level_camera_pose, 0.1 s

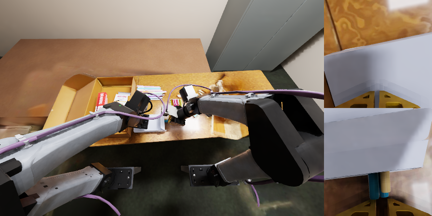R 50 552 210, -55 83 -1, 7 6 100, 6. L -102 524 190, 5 96 27, 99 -1 -15, 0. Camera 565, 1 89 46, 100 -1 0
R513638302445583499507506600006 L474631298505596527599499485000

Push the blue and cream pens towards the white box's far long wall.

R509638302445583497503506600006 L473634296504597524599500485000
